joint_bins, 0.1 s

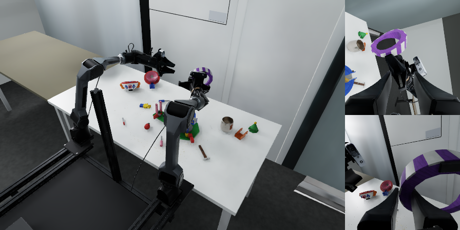R joints 11 99 -64 -53 -42 58, 469 -92 320, 74 67 -4, 65 -73 -21, 19. L joints -10 109 -95 -90 66 26, 431 11 366, 22 -97 -11, -22 -16 96, 37. Camera -458 -636 948, 63 45 -63, 59 -81 1

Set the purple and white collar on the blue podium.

129 128 130 124 118 138 13 128 128 128 128 128 128 94
